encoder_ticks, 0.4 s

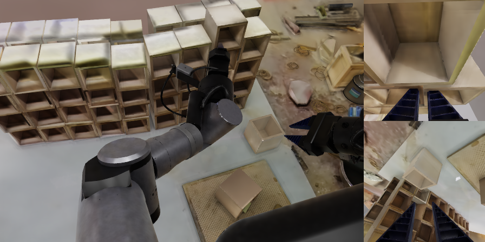R joints 11 -36 -1 -131 -36 61 61, 362 -259 173, 61 16 -78, -62 71 -34, 32. L joints -66 15 -73 -61 131 -44 64, 613 -114 311, 93 -36 0, 0 0 100, 14. Camera 51 188 806, 55 -20 -81, -29 -96 4
2173,1636,2040,558,1644,2737,2737,32,1294,2219,1217,1349,3541,1552,2772,14

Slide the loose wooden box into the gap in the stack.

2019,1679,2038,634,1698,2929,2906,32,1294,2219,1217,1349,3541,1552,2772,0
